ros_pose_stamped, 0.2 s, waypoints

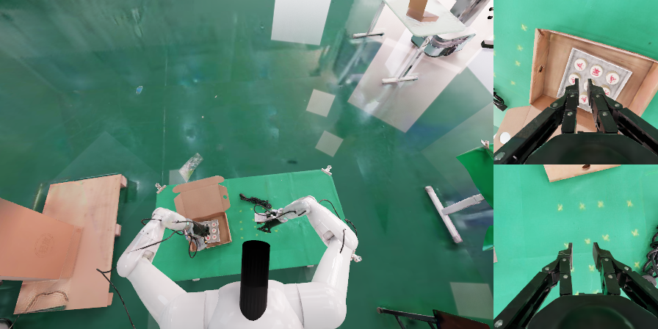R 375 -72 101, 4 47 -88, 100 -6 1, 31. L 349 227 114, 1 -26 -96, -40 88 -25, 12. Camera 55 0 1442, 48 -2 -88, -7 -100 -2
right_pose: {position: {x: 0.3754, y: -0.0716, z: 0.1015}, orientation: {x: -0.705, y: -0.666, z: -0.180, w: 0.164}}
right_gripper: {position: 0.0307}
left_pose: {position: {x: 0.3494, y: 0.2267, z: 0.1145}, orientation: {x: 0.202, y: -0.970, z: 0.132, w: 0.021}}
left_gripper: {position: 0.0122}

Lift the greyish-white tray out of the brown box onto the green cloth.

right_pose: {position: {x: 0.3777, y: -0.0907, z: 0.0781}, orientation: {x: -0.704, y: -0.687, z: -0.132, w: 0.124}}
right_gripper: {position: 0.0295}
left_pose: {position: {x: 0.3503, y: 0.2729, z: 0.0994}, orientation: {x: 0.105, y: -0.993, z: 0.053, w: 0.006}}
left_gripper: {position: 0.0115}
